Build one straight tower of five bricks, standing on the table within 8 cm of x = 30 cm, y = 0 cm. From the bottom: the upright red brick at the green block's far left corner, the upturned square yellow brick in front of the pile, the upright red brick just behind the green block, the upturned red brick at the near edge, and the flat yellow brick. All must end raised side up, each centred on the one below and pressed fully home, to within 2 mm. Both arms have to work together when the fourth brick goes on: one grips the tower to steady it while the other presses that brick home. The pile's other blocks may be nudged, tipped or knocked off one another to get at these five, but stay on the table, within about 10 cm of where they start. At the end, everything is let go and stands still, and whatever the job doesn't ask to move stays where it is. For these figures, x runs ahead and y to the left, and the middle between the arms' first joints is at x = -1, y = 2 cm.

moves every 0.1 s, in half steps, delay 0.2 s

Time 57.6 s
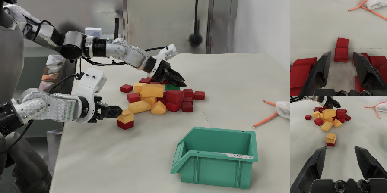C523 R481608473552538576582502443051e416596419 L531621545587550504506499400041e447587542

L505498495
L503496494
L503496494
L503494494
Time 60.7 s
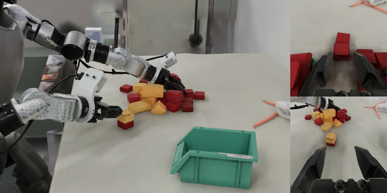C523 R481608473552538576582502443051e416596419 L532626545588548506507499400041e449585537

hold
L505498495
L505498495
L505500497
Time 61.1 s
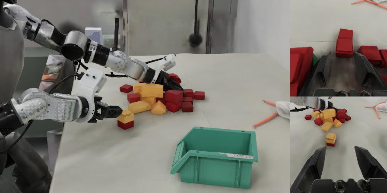C523 R481608473552538576582502443051e416596419 L531627545588548506508499400041e449585536

L504500499
L504500499
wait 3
L500500500500500500482
L500500500500500500482
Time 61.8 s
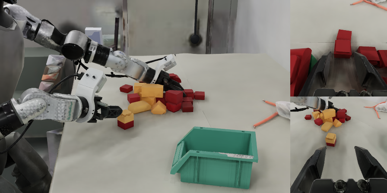C523 R481608473552538576582502443051e416596419 L531627545588548506507499400041e450585535

L500500500500500500490
L500500500500500500493
L500500500500500500493
L500500500500500500493
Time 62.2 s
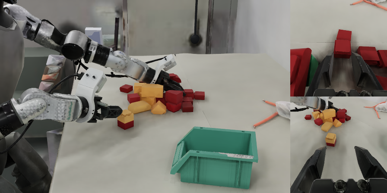C523 R481608473552538576582502443051e416596419 L531627545588548506507499400031e450585536

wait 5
L498498500500504502490
L498500502499508504490
L493498503501506504490
L491498507501506504504
L487496504501506504500e470534544
L484494497499508504490
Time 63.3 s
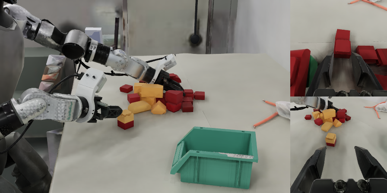C523 R481608473552538576582502443051e416596419 L531626545587549503503500400030e449586538

L486496489497508506490
L486496500497504504490
L489498502497502504504
L491500503
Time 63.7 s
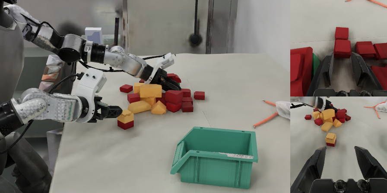C523 R481608473552538576582502443051e416596419 L528626544586551498498500400030e445589543

L495502505498498502490
L495504507
L497504508
L497504508498496500504
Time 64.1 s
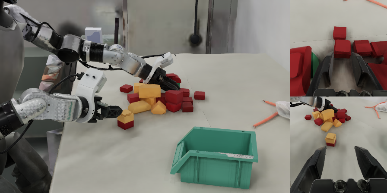C523 R481608473552538576582502443051e416596419 L528625544585552497497500400030e444590544

L497502508
L497502508498498500490
L497502506
L497502508498498502504
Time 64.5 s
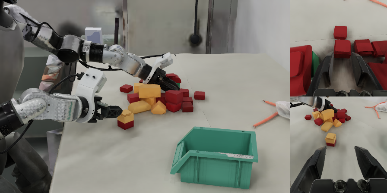C523 R481608473552538576582502443051e416596419 L528626544586552498497501400030e444590544

L497502508
L497502508498496502490
L499500508
L499500508
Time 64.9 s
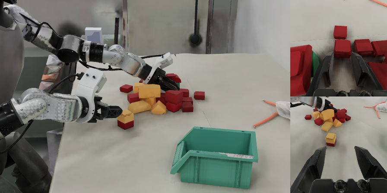C523 R481608473552538576582502443051e416596419 L528626544585552498497500400030e444590544

L499502508498498500504
L499500508
L499500508498498500490
L499500506
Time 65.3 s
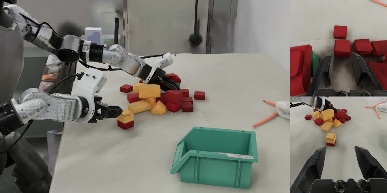C523 R481608473552538576582502443051e416596419 L528626544585552498497500400030e444590544

L499500506
L499500508498498500504
L499500508
L499500508498498500490
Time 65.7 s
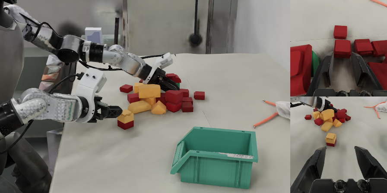C523 R481608473552538576582502443051e416596419 L528626544585552498497500400030e444590544

L499500508
L499500508
L499500506498496500504
L499502506
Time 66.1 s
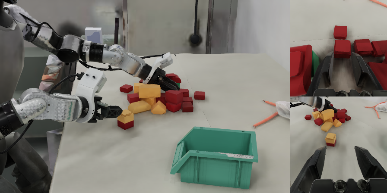C523 R481608473552538576582502443051e416596419 L528626544585552497497500400030e444590544

L499500506498498500490
L499500504
L497502504
L499502506498498500504
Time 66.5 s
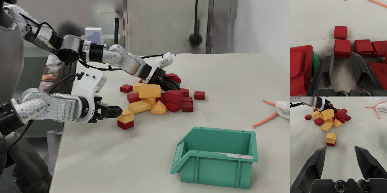C523 R481608473552538576582502443051e416596419 L528626544585552498497500400030e444590544

L499504504498498500514
L497506504498498500510
L500506502498498500506
L502504500
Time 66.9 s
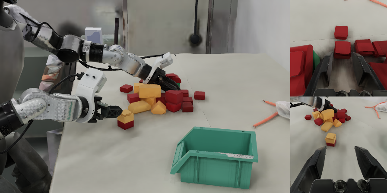C523 R481608473552538576582502443051e416596419 L528626544586552498498500400041e444590544

L506506499
L510502500
L512504500
L512506502502496500500
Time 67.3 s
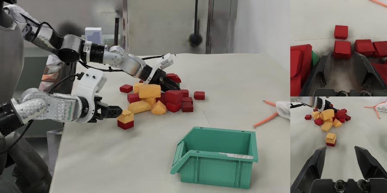C523 R481608473552538576582502443051e416596419 L529626544586551498498499400041e446589542

L508508503
L503510505
L499508506
L499506504
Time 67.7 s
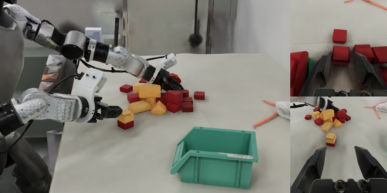C523 R481608473552538576582502443051e416596419 L531626544586551499499500400041e449585538

L499504504
L500502500
hold
hold
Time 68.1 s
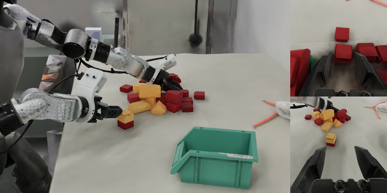C523 R481608473552538576582502443051e416596419 L531627544586552500500500400041e450584537

hold
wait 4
L500500500500500500460
L500500500500500500460
L500500500500500500470
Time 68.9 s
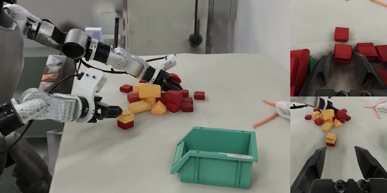C523 R481608473552538576582502443051e416596419 L531627544586551500500500400031e450584537

L500500500500500500470
L500500500500500500470
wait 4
L500492500
L500482500
L494452501
L490420496
L472410485
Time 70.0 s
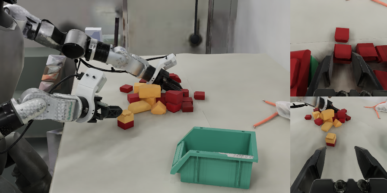C523 R481608473552538576582502443051e416596419 L530625546586552501501501400031e448585540

L453418488
L424440495
L405460498
L387470495494504497490
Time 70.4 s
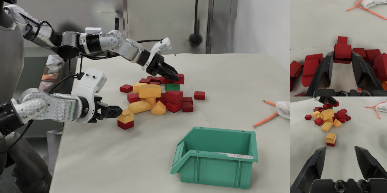C523 R481608473552538576582502443051e416596419 L523612545585552501500502400031e439590551

L379470494495504495490
L382472476497512495490
L389470461497518493490
L410476432499532496490
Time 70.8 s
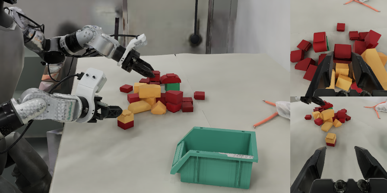C523 R481608473552538576582502443051e416596419 L503611543585553497497500400031e426596558

L426484410498540498490
L454492387500550500490e504508490
L467506371500556502490
L483512363501558504490
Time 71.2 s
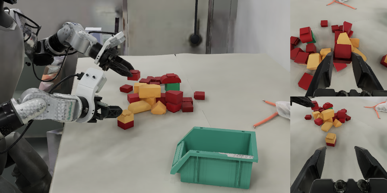C523 R481608473552538576582502443052e416596419 L490607529583550478474499403031e420598559

L488516370503556505490
L491522387503548507490
L492530405503540507490
L495532434501528506490
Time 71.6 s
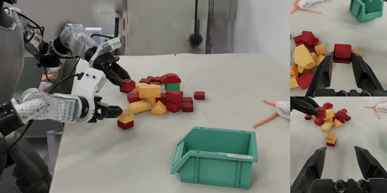C523 R481608473552538576582502443052e416596419 L488607502568550447439500421031e428598555

L498532455501520504490
L501530480500508502490
L501526492
L504522503
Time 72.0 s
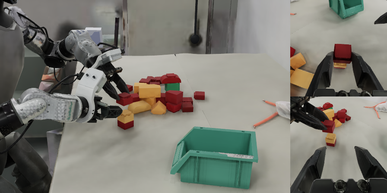C523 R481608473552538576582502443052e416596419 L487611493560552440429500429031e432598552

L501522504
L503516507
L501512506
L501508506
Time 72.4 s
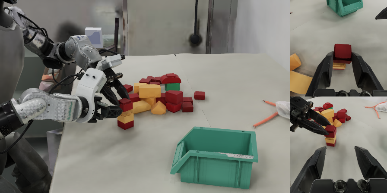C523 R481608473552538576582502443052e416596419 L487614493561551439429500429031e431598552

L501506506
L501506506
L501506506
L501506506
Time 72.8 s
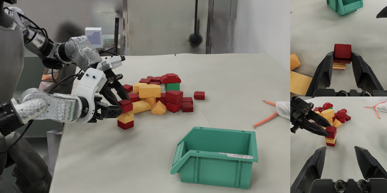C523 R481608473552538576582502443052e416596419 L488614493561551439429500429031e431599552

L501504506
L501504506
L503502507
L503502507
L503502507
L503500507
L501500506
L501500506
L501500506
L501500504
L501500504
hold
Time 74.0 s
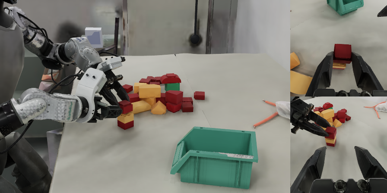C523 R481608473552538576582502443052e416596419 L487615493561552440430499429031e430599552

hold
L499502504
L501502504
L501502506
L503502509500502502490
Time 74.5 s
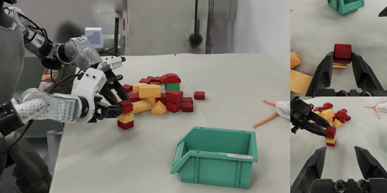C523 R481608473552538576582502443052e416596419 L487615493561552440430499428031e430599552

L504504511
L506508511
L505506507
L503510507
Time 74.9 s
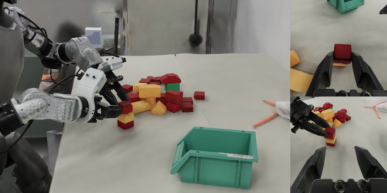C523 R481608473552538576582502443052e416596419 L488616494559552439429498429031e430599553

L501514504
L501514506
L501510506
L499510506504500503490
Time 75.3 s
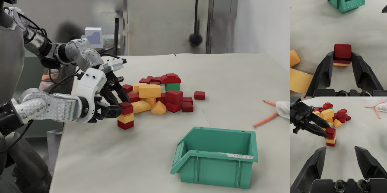C523 R481608473552538576582502443052e416596419 L488617495560552439429498429031e429599553

L499510506504496503490
L497512506503494505490
L497512506503490505490
L495514507503488505490
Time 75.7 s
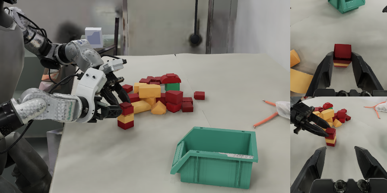C523 R481608473552538576582502443052e416596419 L488617495561551439430498429031e429599553

L493516507503496505490
L493518507505506507490
L493520507505516507490
L493522507505520507490
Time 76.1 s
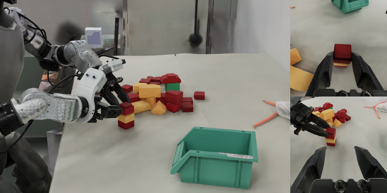C523 R481608473552538576582502443052e416596419 L488617495562551441432498427031e429600552

L490530509507512509490
L488536512508502512490
L485544516510494514490
L481556519513490518490
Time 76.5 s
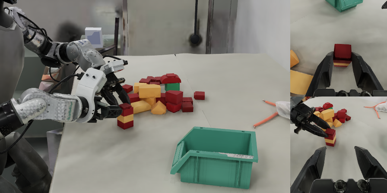C523 R481608473552538576582502443052e416596419 L488618495557552436427497432031e429598554

L479558519515490521490
L476560520515492521490
L476556520513496520490
L479552519513496518490
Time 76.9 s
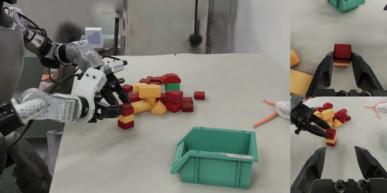C523 R481608473552538576582502443052e416596419 L488618495560551438429498429031e429599553

L485534514508498512490
L493514507503498505490
L495506503502500502490
L500500500500500500490
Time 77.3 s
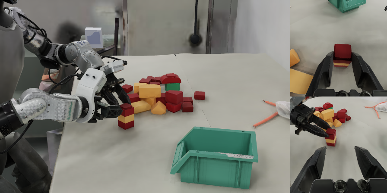C523 R481608473552538576582502443052e416596419 L488618495560551439430498429031e429599553

hold
L500504502
L500504502
L499504504
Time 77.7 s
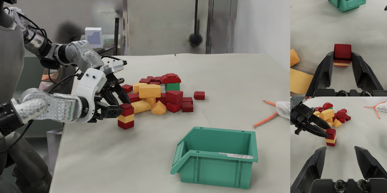C523 R481608473552538576582502443052e416596419 L488618495560552439430498429031e429599553

L500504502
L500504502
L500504502
L500504502
L498504502
L500504502
L500504502
L498504502
L498504502
L500504502
L500504502
L500504502
L500504502
L500504502
L500504502
L498504502
L500504502
L500504502
L498504502
L498504502
hold
L498502502502500500518
L498504502502500500518
L498502502500500500516
L502492498
L503490496
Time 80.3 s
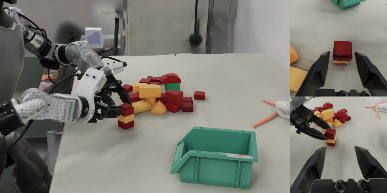C523 R481608473552538576582502443052e416596419 L487619495559554440430497429047e429599553

L504490499
L504490499
L500486502
L497484506
L485470518
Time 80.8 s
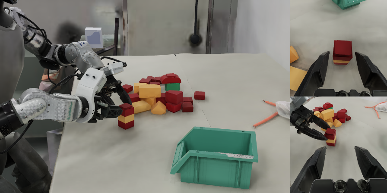C523 R481608473552538576582502443052e416596419 L487620496559554440430497429048e428599554

L473458526496498497500
L471454542498486500500
L472454548498476502500
L484468556499456506500
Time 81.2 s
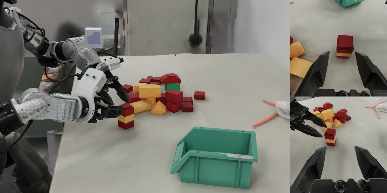C523 R481608473552538576582502443052e416596419 L484616501561555443433498426048e425599556

L495480562500442510500
L505494568502426514500
L505502576503418517500
L505510576503416521500
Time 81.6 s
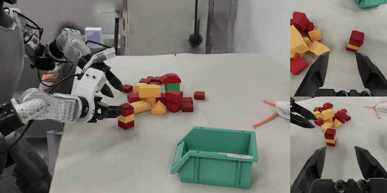C523 R481608473552538576582502443052e416596419 L483613512574559467461496408048e422602554

L505514578503416521500
L505512566501428518500
L503508553502438514500e535424571
L502514535500458510500e530422576
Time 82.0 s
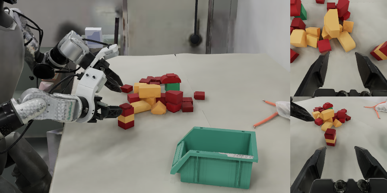C523 R481608473552538576582502443052e416596419 L484615526573568506511498401048e424603551

L495532517494468511500
L491538492490486510500
L500522500497492504500
L502508502
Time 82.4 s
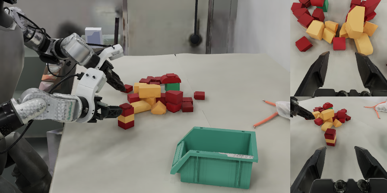C523 R481608473552538576582502443052e416596419 L484619531566572521530500405048e427596557

hold
hold
hold
hold
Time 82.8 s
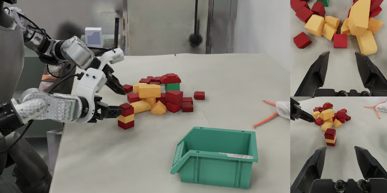C523 R481608473552538576582502443052e416596419 L484620531565572522531501405048e427597557

hold
L506502503
L511508506498500498500
L520518512501500496500
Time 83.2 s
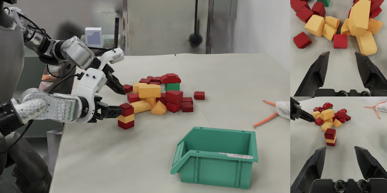C523 R481608473552538576582502443052e416596419 L484620531566572522531500405048e427597557

L526524517
L524522514
L519518509
L517516507
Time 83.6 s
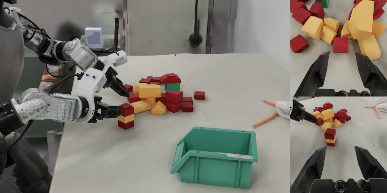C523 R481608473552538576582502443052e416596419 L488623533567571522531500405048e427597557

L518512503
L516510503
L514508500
L512504500
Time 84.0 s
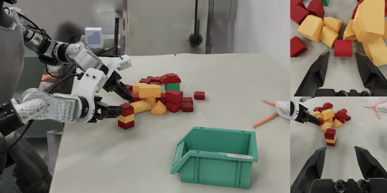C523 R481608473552538576582502443052e416596419 L490626534567571522532500405048e427597557

L510500500
L506496499
L505496497
L505494497
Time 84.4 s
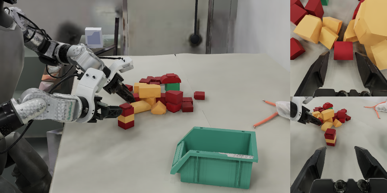C523 R481608473552538576582502443052e416596419 L491628535566571523532501405048e427597556

L505494497
L505494497
L505496497
L504496499
L504496499
L505494497
L502494498
L502494498
L503494496
L502496498
L502496498
L503494496
L502494498
L502496498
L502496498
L502494498
L502494498
L502496498
L502496498
L502494498
L502494498
L502496498
L502496498498502498460
L502496498498502498460
